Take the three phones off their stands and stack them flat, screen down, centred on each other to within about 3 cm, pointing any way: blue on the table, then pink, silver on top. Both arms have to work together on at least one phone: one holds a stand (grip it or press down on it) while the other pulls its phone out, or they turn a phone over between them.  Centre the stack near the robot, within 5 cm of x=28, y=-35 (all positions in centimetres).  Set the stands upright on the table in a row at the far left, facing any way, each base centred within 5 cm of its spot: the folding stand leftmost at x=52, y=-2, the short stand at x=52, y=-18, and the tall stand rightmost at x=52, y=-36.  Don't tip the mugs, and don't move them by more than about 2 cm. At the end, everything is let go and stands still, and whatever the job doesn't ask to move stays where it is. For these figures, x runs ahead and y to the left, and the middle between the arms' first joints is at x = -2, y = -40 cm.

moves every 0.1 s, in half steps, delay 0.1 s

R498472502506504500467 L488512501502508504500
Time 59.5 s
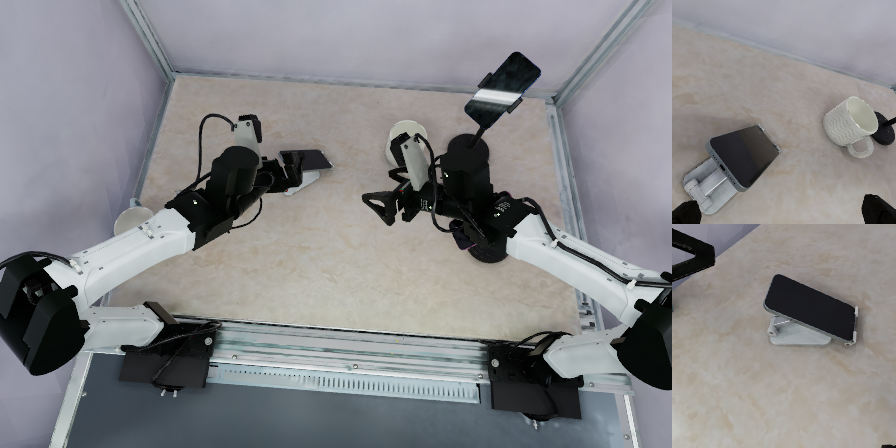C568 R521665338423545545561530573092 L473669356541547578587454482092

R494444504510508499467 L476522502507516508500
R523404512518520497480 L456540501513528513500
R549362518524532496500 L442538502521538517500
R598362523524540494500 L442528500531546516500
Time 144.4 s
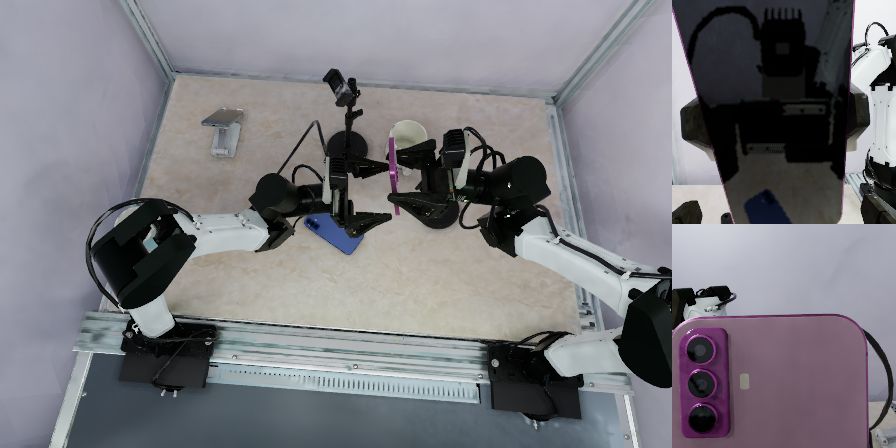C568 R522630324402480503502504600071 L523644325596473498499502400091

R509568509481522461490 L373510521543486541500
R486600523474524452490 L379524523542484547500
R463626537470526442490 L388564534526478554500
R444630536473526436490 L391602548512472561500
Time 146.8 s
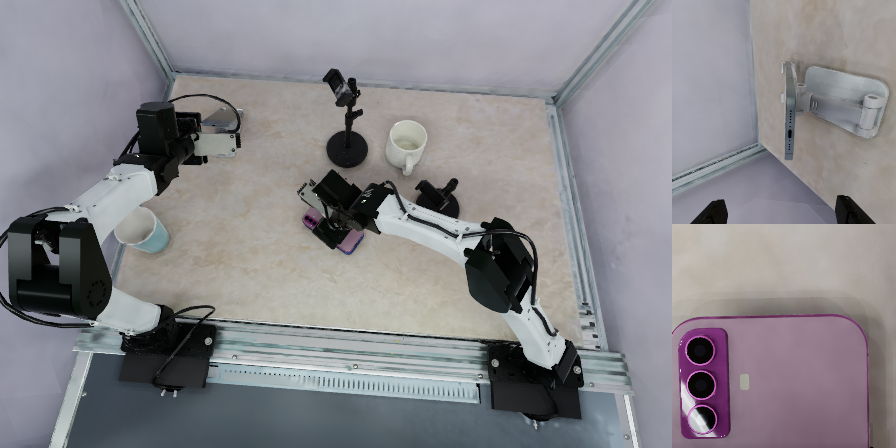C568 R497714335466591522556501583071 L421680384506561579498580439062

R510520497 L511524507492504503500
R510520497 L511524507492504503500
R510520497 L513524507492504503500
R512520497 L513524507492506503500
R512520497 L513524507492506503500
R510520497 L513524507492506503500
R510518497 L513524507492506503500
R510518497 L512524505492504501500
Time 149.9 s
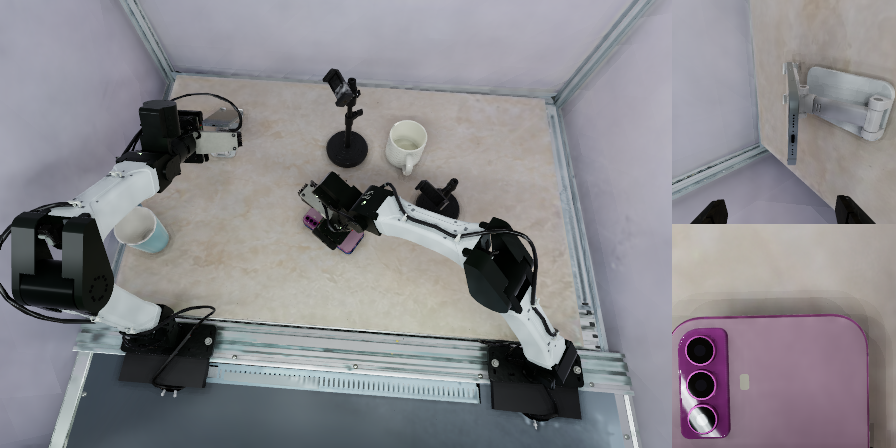C568 R497716335466591523557500582081 L422681386506561579497579439062

R506500498 L515544535494510500500
R506490498 L517544541496510500500
R506482498 L519542543496510498500
R506452498 L517536543498508498500
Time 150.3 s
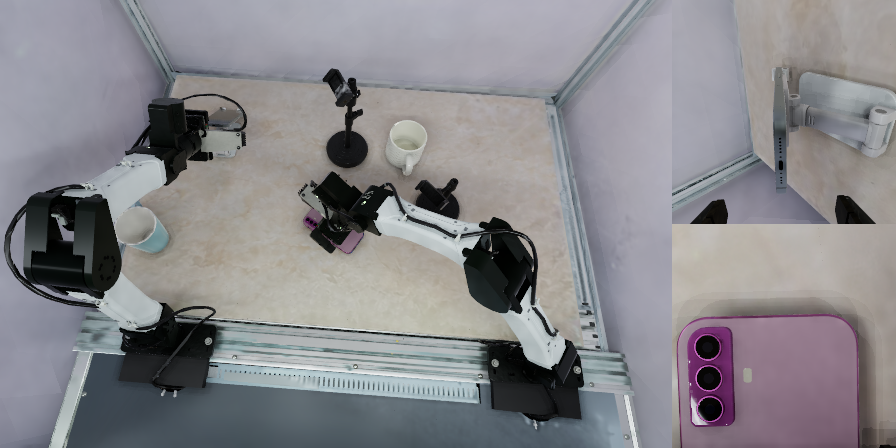C568 R498716335467592523557500582091 L423687391506564577494577437062

R502420500 L515532543500506498500
R500390502503496508500 L514528533500506498500
R500372502507492514500 L514524529500506496500
R510366497507488516500 L514522523500506496500
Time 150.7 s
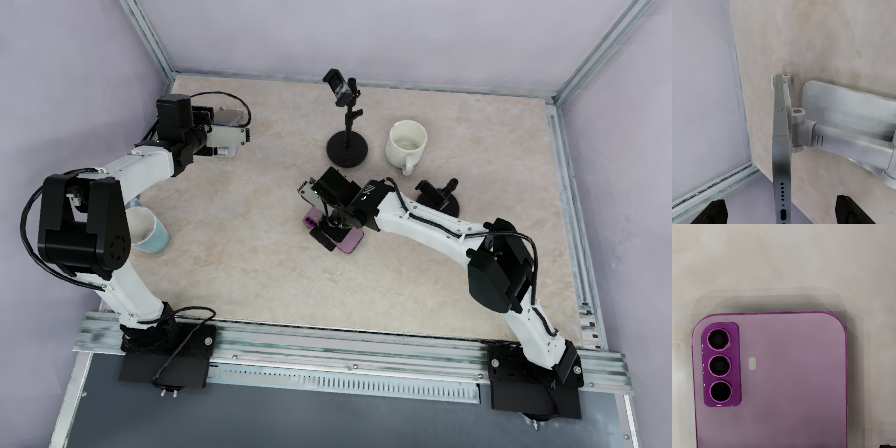C568 R498711335468592522557500582091 L423692397507564577494577437062

R508378499507488516500 L511516517500506496500
R514374495507484518500 L511514515
R524378492507480520500 L509514513
R533376492508476522500 L509514515
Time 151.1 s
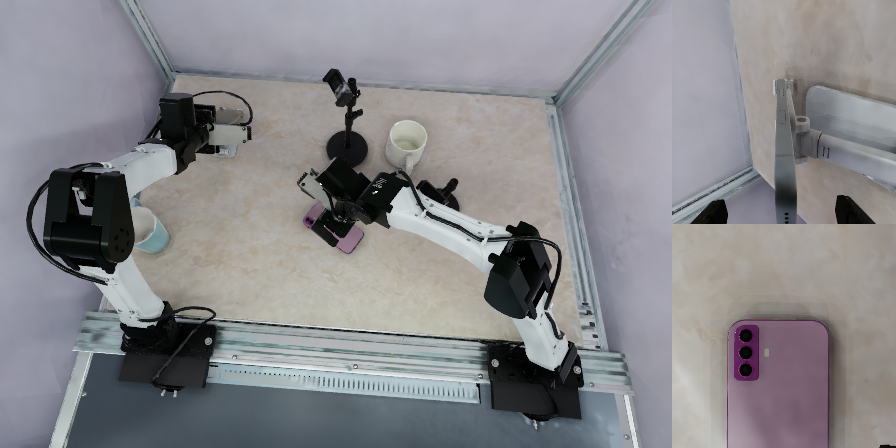C568 R498698334462589524553500585091 L424693399507563577494578437062

R529394492507478518500 L509516511
R527390492510476521500 L508514505498504498478
R525400486510474521500 L508512503498504498478
R529408482509474519500 L508510501498504498486
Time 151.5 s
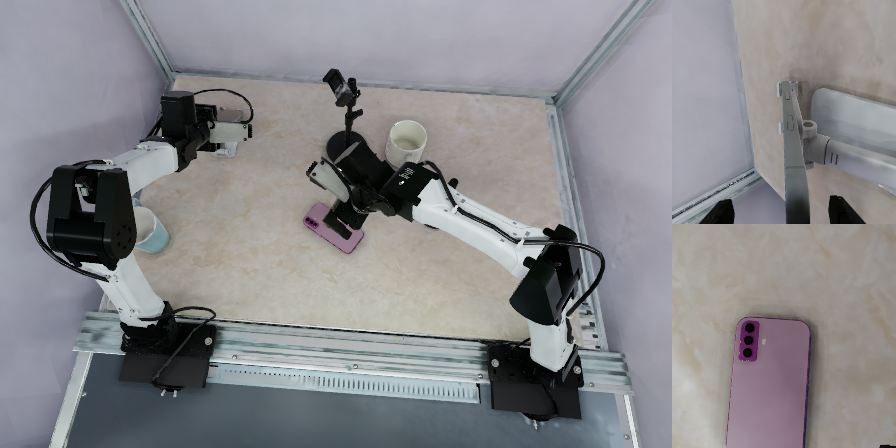C568 R503687334455586523547501588091 L424693401508563578494578438047

R523404490512476521500 L506510502
R516410493512478521500 L506510502
R512422493509480519500 L506510502
R509432491509482517500 L506510500
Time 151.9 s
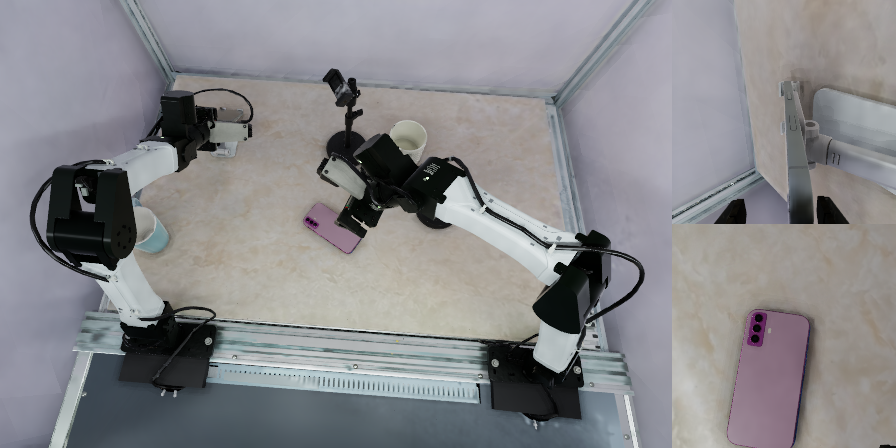C568 R507679333448583521540502591091 L424693401508562578494578438040

R507438491509484517500 L506512500
R507438491509486517500 L506512500
R506436494509486517500 L506512500
R506434496509488517500 L506512500
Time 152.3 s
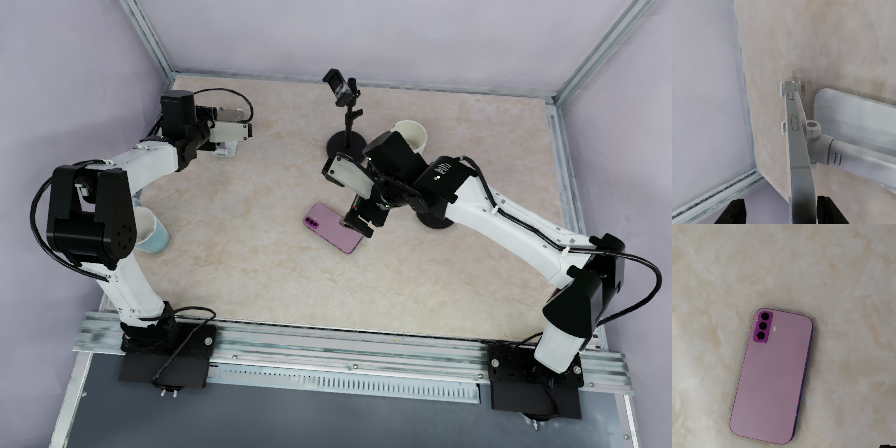C568 R509676332445581520536502593091 L424693401508562578494578438040

R506436496509488517500 L506512500
R506442496509488515500 L506512500
R504446496507490514500 L504510498
R500450498507492514500 L504508498
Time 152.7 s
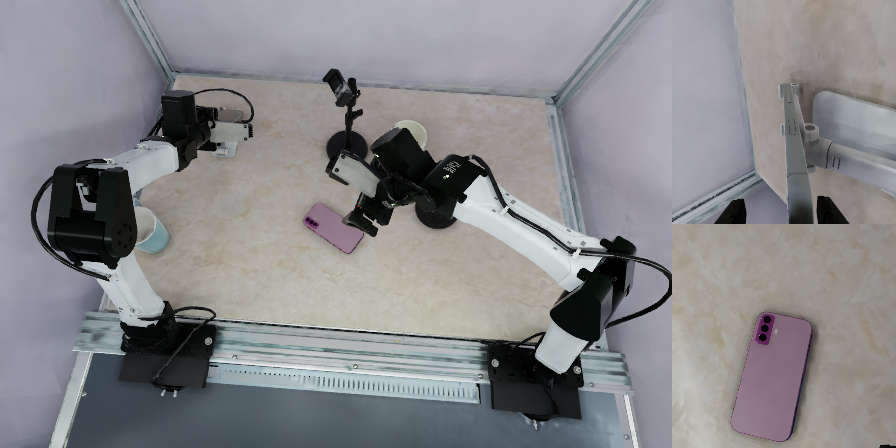C568 R510673331443580520534501594091 L425694401509563577494578438040

R500454496507492512500
R500454498507492512500
R500454498507492512500
R500454498507494512500
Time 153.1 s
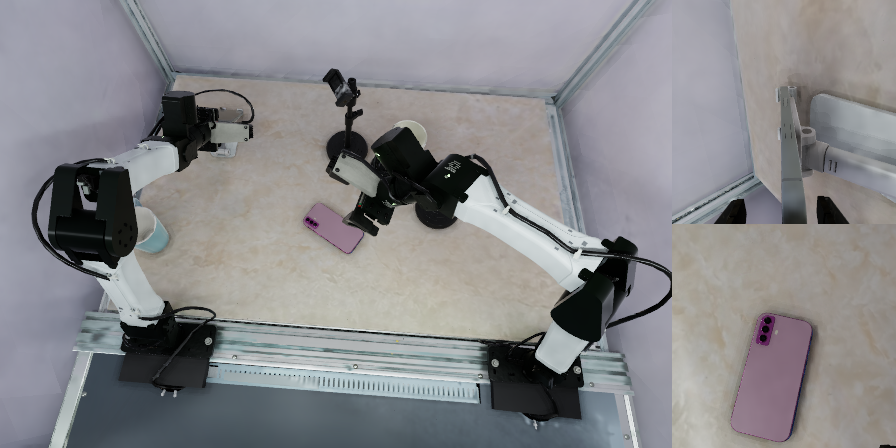C568 R510673331442579519533501594091 L425694401509563577493578438040

R500454498507494512500
R500454498507494512500
R500454498507494512500
R500454498507494512500
R500454498507494512500
R500458498505494512500
R498470500505496508500
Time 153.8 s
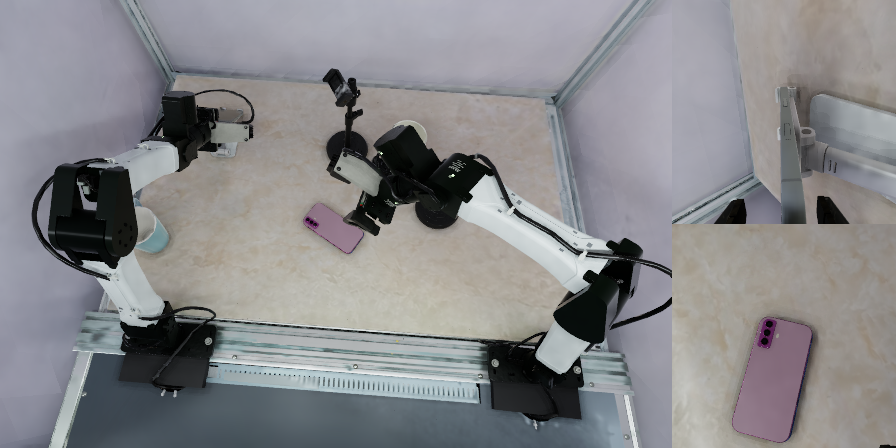C568 R510670331440578520532501595091 L425694401509563577493578437040

R498488500
hold
R496500500
R496500500
R496502500
hold
R496502500
R496502500
R496502500
R496502500
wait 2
L500500500502500500460
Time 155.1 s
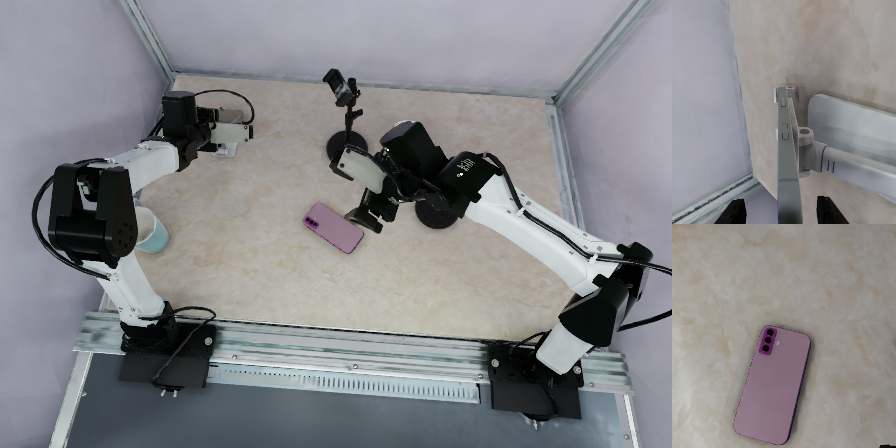C568 R510667331438576520531500595091 L425694401509563577493577437040

L500500500502500500460
L500500500502500500478
L498498500502498500492
L498498500502498500492
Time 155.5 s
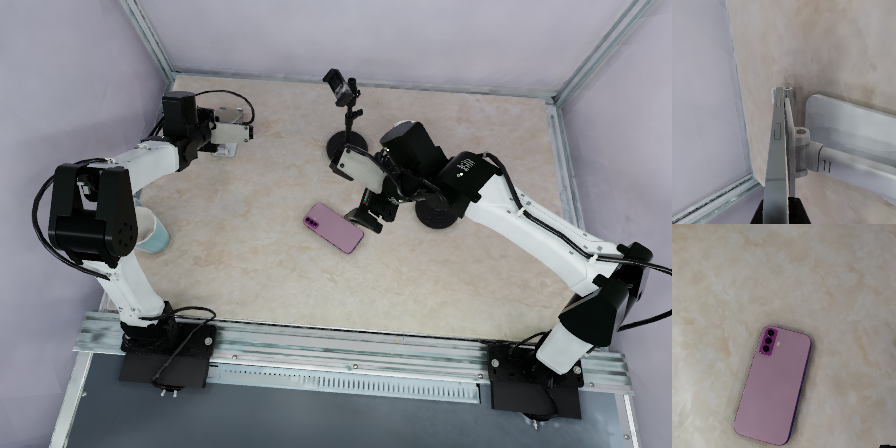C568 R510667331438576520531500595091 L425695401509564577493577437008

L498498500502498500492
L498488496
L497480492
L495462484
L494444476
L493406464
L493368456502498498492
L500336450496494476492
L508318449491488457492
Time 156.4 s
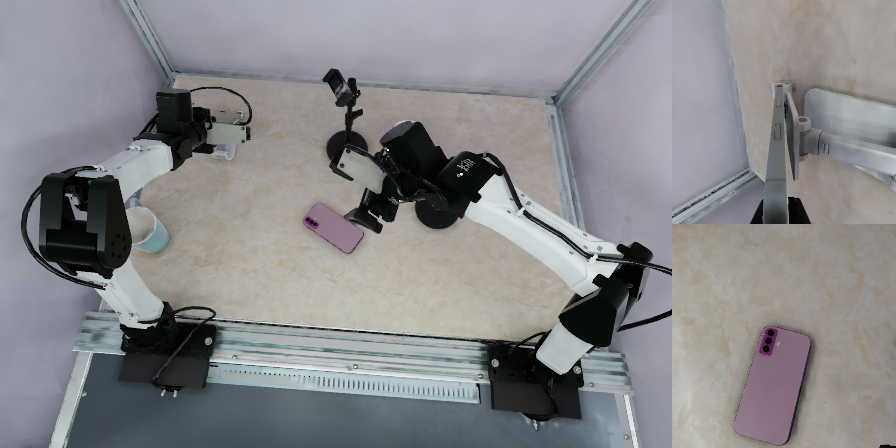C568 R510667331438576520531500595091 L425688396509568573493574433008

L536336441477484433492
L553374424460482421492
L573430406440482418492
L589468397426482417492
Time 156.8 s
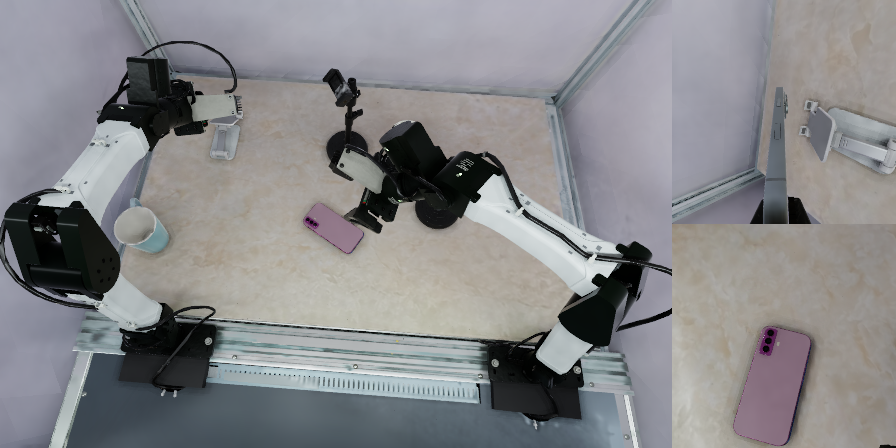C568 R510667331438576520531500595091 L430666390523569568515567427008

L601494394418482422492
L609512398414482424492
L617532399409482428492
L615542399403482433492
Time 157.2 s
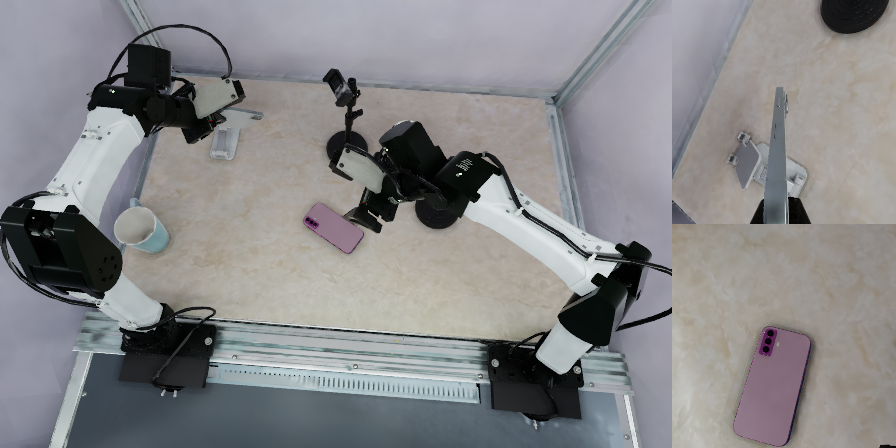C568 R510667331438576520531500595091 L441666379543578545540528413008

L609536400401480437492
L605526400403480437492
L603516398403480439492
L601512394401480441492
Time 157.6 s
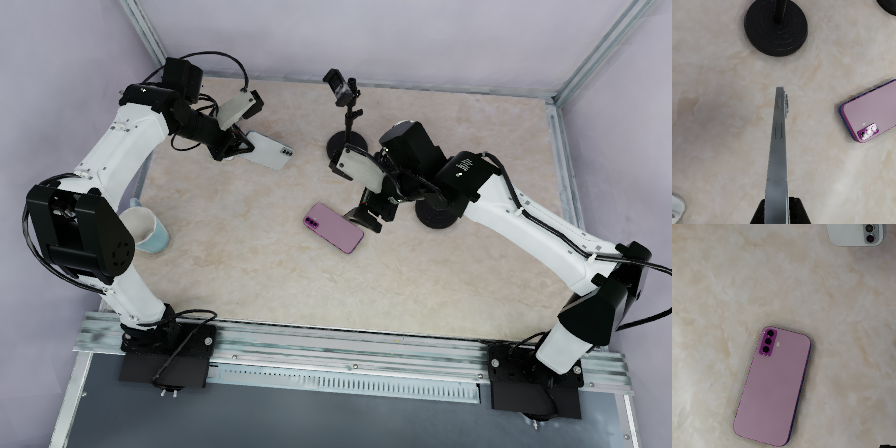C568 R510667331438576520531500595091 L455676366561578515549478416008

L596516389394480446492
L592518387388482448492
L591504395386482450492
L589490403386482452492
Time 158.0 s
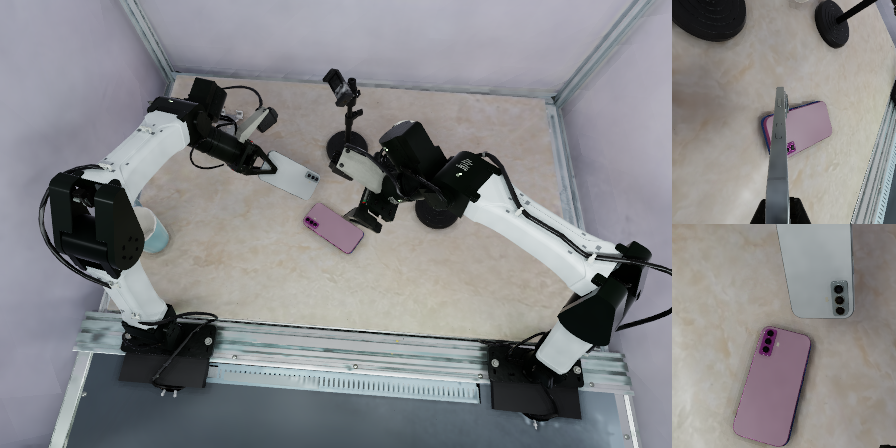C568 R510667331438576520531500595091 L468682354576565490548435441008

L592464419400486455492
L595442433415490458492
L579436452441494466492
L560440464460496473492
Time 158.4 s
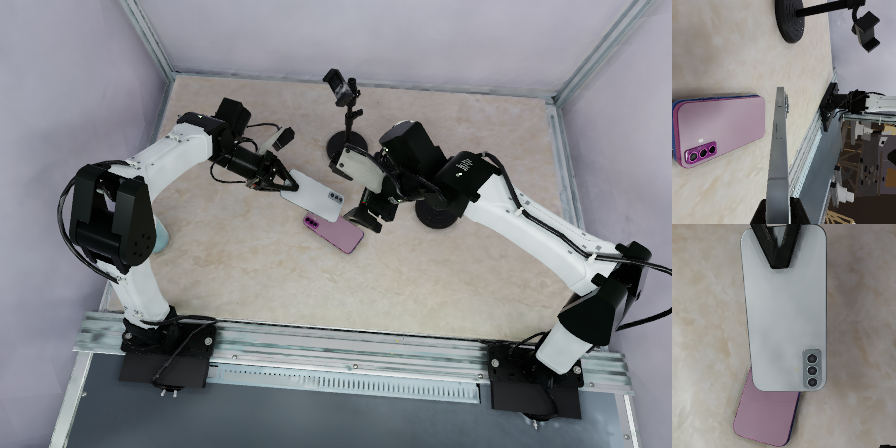C568 R510667331438576520531500595091 L481682343585546474540411477008

L532454476472498480492
L515460479481498483492
L507460481487500483492
L504462478489502483492
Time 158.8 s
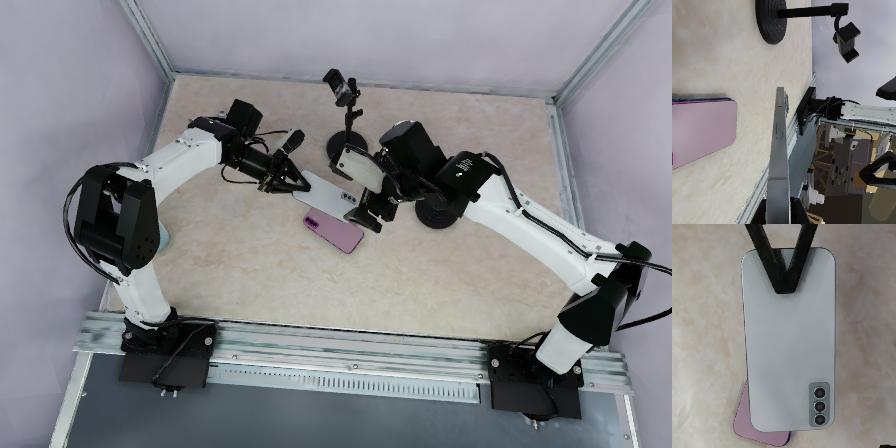C568 R510667331438576520531500595091 L486680342587540472538408488008

L504462478491504485492
L504460476493504484492
L502460476493506484492
L502460476493506484492
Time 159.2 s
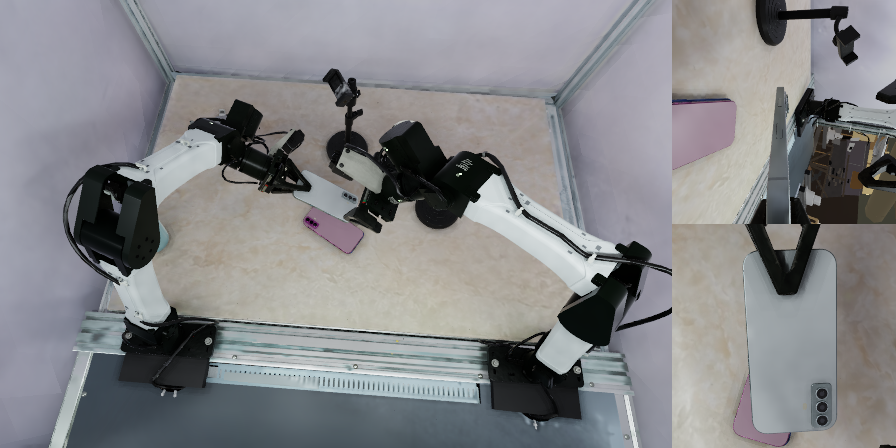C568 R510667331438576520531500595091 L487681342588539472538408489008

L502460476493506484492
L502460476495506484492
L502460478495506484492
L502460478495506484492
L502460478495506484492
L502460478495506484492
L502460478495506484492
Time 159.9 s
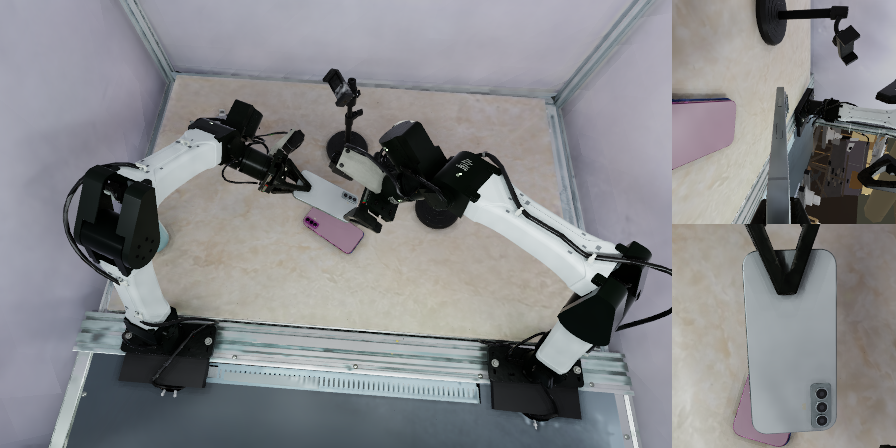C568 R510667331438576520531500595091 L487680342588539472537408490008

L502462478495504486492
L503466482497504488492
L501474486499502490492
L501484488498502494492
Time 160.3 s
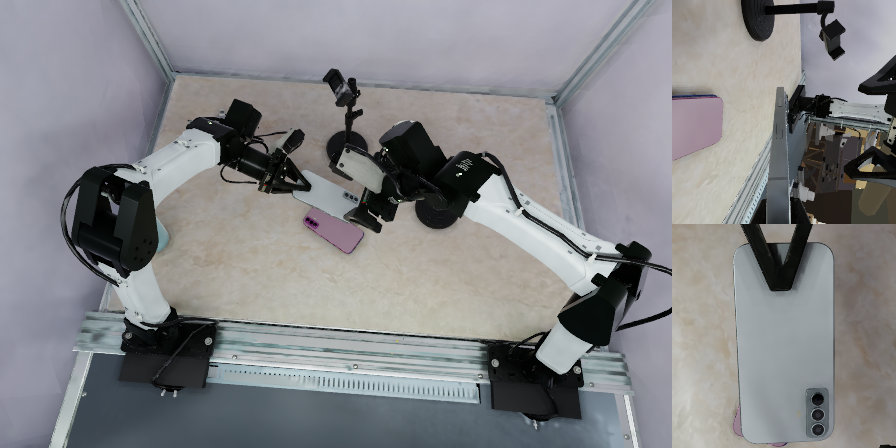C568 R510667331438576520531500595091 L487677341589535471533406490008

L501492490496502496492
L501492492
L501492492
L501492492
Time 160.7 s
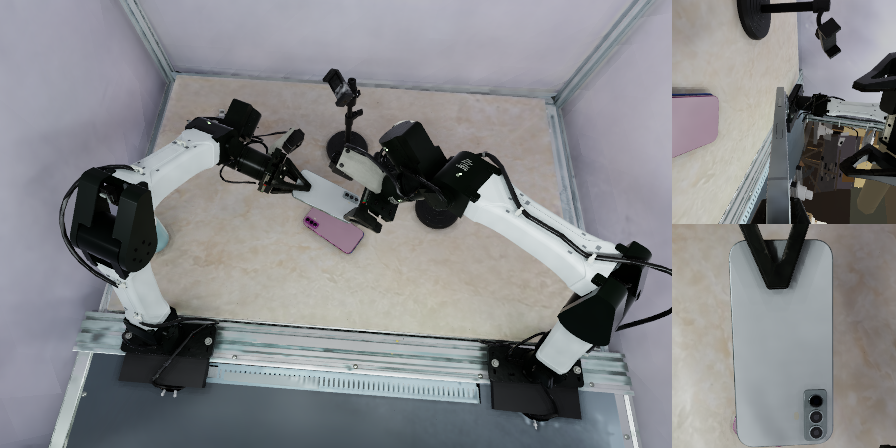C568 R510667331438576520531500595091 L487677340589534470533406491008

L502492494
L502492494
R492506503 L502492494
R484514507498500502500 L502492494
R473524512 L502492494
R465532519498504504500 L502492494
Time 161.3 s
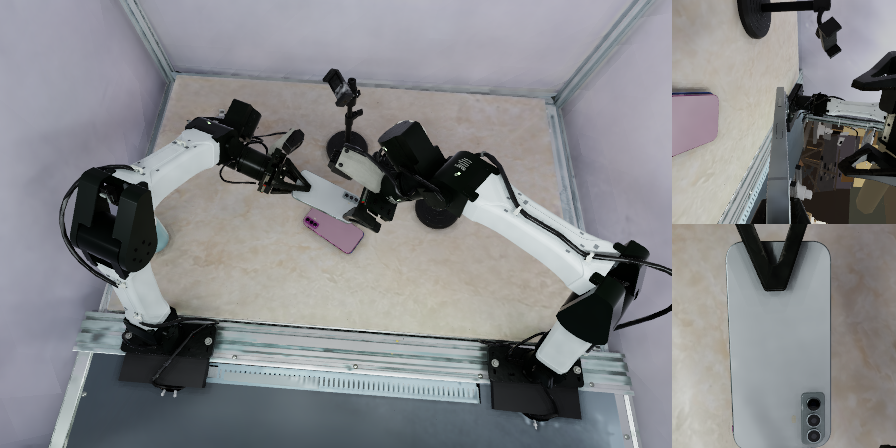C568 R509668332438576520531500595091 L487677340589534470533406491008

R459536517 L502492494
R457534515498504504500 L502494496
R457530511 L502496496
R459524509 L502496496
